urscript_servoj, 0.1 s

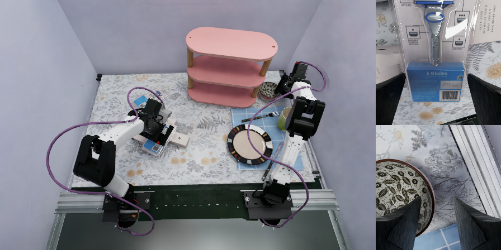R joints -19 137 110 -24 -3 11, 559 -483 48, 62 -16 -76, -42 -89 -16, 47. L joints -22 88 56 -39 3 7, 274 189 63, 28 -16 -95, -49 -87 0, 90. Camera -184 27 957, 51 1 -86, -1 -100 -2
servoj([-0.3322, 2.3851, 1.9247, -0.4198, -0.0549, 0.1833]) # right
rq_move(124) # right
servoj([-0.3871, 1.5435, 0.9843, -0.6870, 0.0452, 0.1212]) # left
rq_move(2) # left

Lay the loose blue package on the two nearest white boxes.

servoj([-0.3307, 2.3838, 1.9033, -0.3800, -0.0550, 0.1811]) # right
rq_move(128) # right
servoj([-0.3900, 1.5179, 1.1492, -0.8699, 0.0337, 0.1129]) # left
rq_move(0) # left
